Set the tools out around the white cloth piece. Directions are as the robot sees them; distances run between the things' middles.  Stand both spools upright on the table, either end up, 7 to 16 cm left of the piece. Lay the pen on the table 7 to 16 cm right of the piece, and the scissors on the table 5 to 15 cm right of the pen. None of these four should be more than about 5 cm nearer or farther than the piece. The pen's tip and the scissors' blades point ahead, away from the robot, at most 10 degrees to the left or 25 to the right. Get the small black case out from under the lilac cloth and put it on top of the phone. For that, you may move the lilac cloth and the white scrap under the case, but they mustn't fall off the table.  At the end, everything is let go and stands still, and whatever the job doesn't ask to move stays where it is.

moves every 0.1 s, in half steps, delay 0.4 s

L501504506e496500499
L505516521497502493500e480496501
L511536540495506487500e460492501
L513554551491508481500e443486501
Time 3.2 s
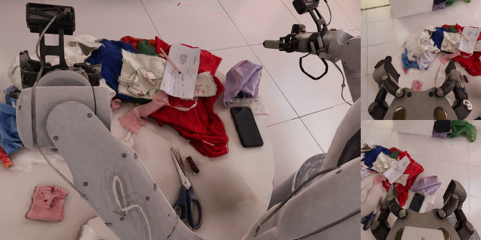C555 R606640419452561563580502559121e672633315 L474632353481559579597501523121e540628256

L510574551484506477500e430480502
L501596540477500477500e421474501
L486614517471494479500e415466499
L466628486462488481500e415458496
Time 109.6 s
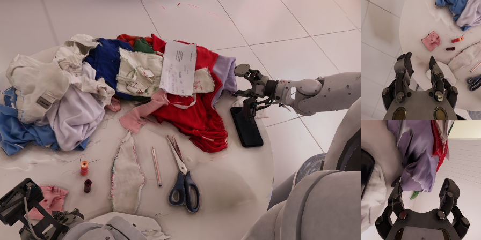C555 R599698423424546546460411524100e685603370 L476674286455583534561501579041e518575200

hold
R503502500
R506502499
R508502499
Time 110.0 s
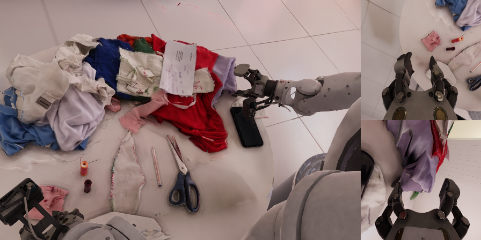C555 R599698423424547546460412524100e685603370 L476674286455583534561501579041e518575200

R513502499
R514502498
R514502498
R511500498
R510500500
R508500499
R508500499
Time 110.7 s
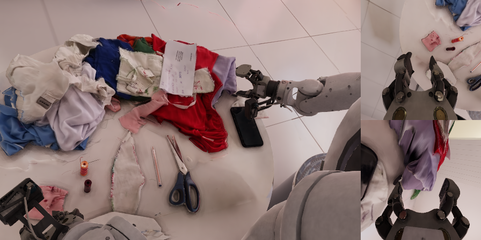C555 R602698422425547546460412524100e686603370 L476674286455583534561501579041e518575200

R506500499
hold
hold
hold
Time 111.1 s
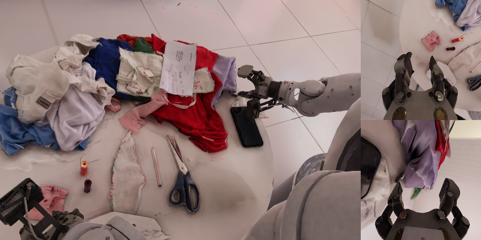C555 R603698422425547546460412524100e687603370 L476674286455583534561501579041e518575200

R503500502502490504500
R505502503502480504500
R510506514503482502500
R501504516503484502500
R498506513502492501500
R498506510
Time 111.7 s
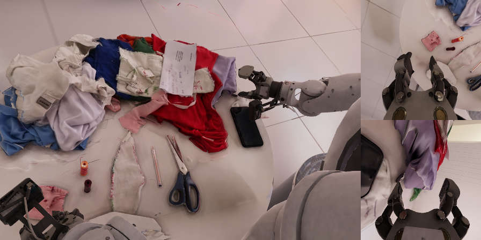C555 R604699422421545540460411521100e686603370 L476674286455583534561501579041e518575200

R495506504
R496504502
R497504500
hold
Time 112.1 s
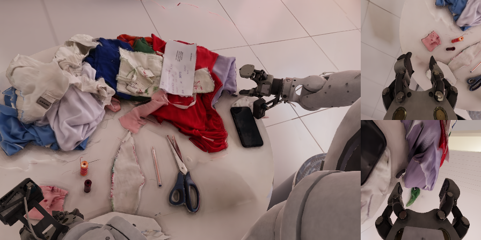C555 R605700424418544535459410517100e683605370 L476674286455583534561501579041e518575200

R497502500
R496502502
R496502502
R499502502
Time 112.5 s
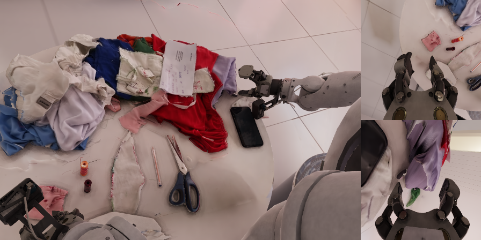C555 R605701424418544535459410517100e682606369 L476674286455583534561501579041e518575200

R499502502
R499504502
R497504500
R500500500
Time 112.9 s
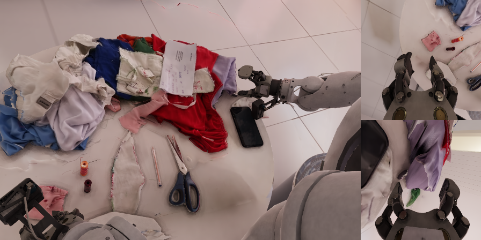C555 R604701424417544535459410517100e682606369 L476674286455583534561501579041e518575200

R500500500
hold
hold
hold
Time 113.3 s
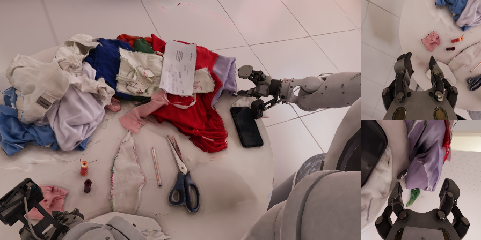C555 R604701424417544535460410517100e681607369 L476674286455583534561501579041e518575200

R498500503
R495498504
R489498505
R485498507
R488498504
R488498504
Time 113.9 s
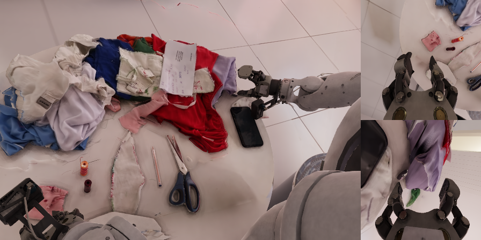C555 R604701425417544535459410517100e681607369 L476674286455583534561501579041e518575200

R487498505
R488498504
R490496500
R491496499
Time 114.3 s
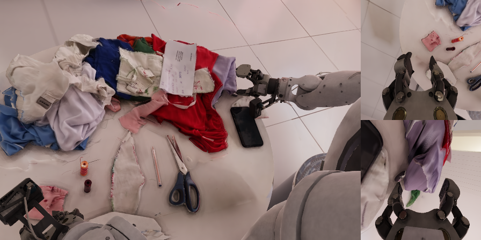C555 R602701425418544535459410517100e680607369 L476674286455583534561501579041e518575200

R489496495
R492498494
R493498493
R495498494
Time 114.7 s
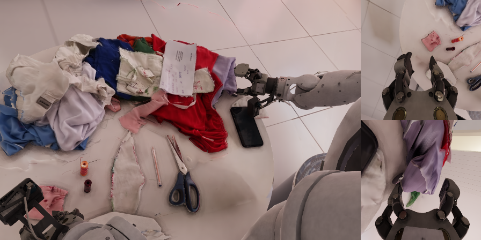C555 R600701425418544535459410517100e679607370 L476674286455583534561501579041e518575200

R493496495
R493496495
R495496497
R496498499
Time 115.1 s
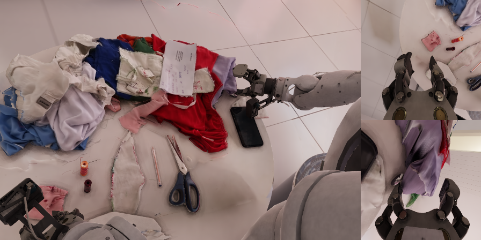C555 R599701424418544535459410517100e679607370 L476674286455583534561501579041e518575200

hold
R497498500
R497496500
R497496500
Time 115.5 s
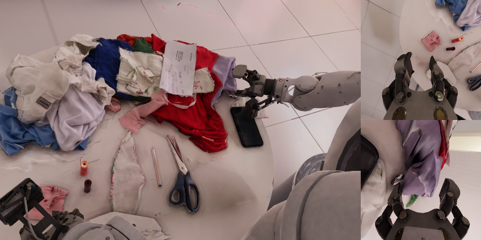C555 R599701423418545535459410518100e679607370 L476674286455583534561501579041e518575200

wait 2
R498498499
R498498496
R496500492
R494500491
R492500490
R492500490
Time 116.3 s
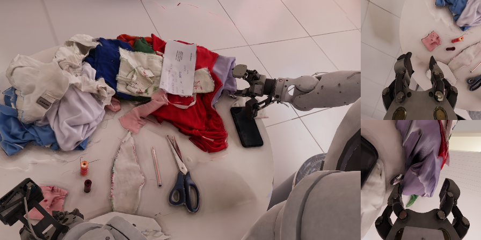C555 R599701423418544535459410517101e679607370 L476674286455583534561501579041e518575200

R491500491
R496502492
R497502493
R500502493
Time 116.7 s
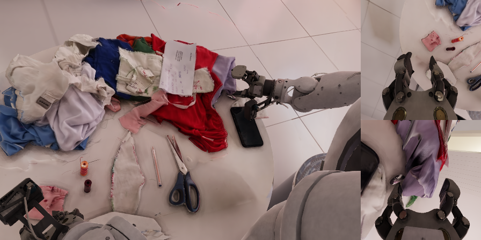C555 R597700422417544535460410517101e680606370 L476674286455583534561501579041e518575200

R507504497
R510504500
R509504501
R509504501
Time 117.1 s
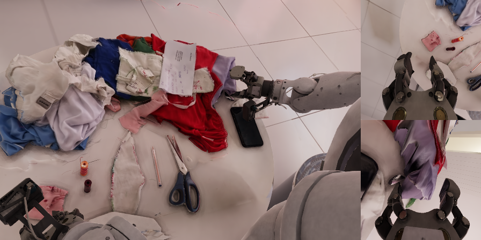C555 R595700420417543535460410517101e680606370 L476674286455583534561501579041e518575200

R506504499
R507504500
R504504501
R504504501
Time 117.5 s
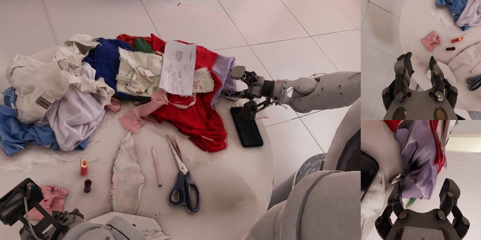C555 R596700420417544535460410517101e680606370 L476674286455583534561501579041e518575200

R503504500
R503504500
hold
hold
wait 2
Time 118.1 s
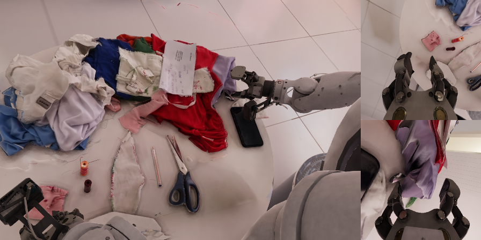C555 R597700421417544535459410517101e680606370 L476674286455583534561501579041e518575200

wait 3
R508494496
R515486493
R515478489500504497500
R510474485500508497500
R494480474500516497500
